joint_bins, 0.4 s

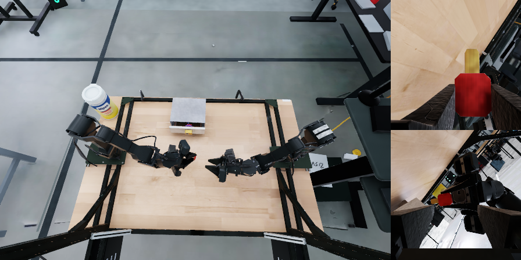R joints 23 98 30 54 33 56, -74 -46 141, 18 96 -20, -61 27 74, 59. L joints -15 95 43 20 -29 -133, -38 26 124, 25 -84 -47, 55 -28 79, 23. Camera -243 14 920, 40 1 -92, 2 -100 0

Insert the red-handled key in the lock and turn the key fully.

128 128 128 128 128 128 191 135 129 152 66 125 154 0
